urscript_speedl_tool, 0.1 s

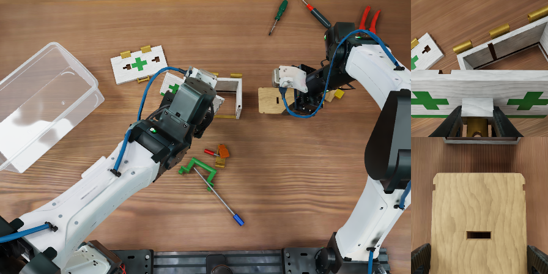R 209 738 341, -50 87 2, 3 0 100, 74. L -36 638 289, 8 72 69, 91 24 -35, 22. Camera 786, 0 95 31, 100 0 0

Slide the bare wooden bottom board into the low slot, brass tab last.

speedl(in_tool([0.000, 0.000, 0.000, 0.00, 0.00, 0.00]), a=5) # right
rq_move(165) # right
speedl(in_tool([0.008, 0.062, 0.033, 0.22, 0.51, -0.45]), a=5) # left
rq_move(255) # left
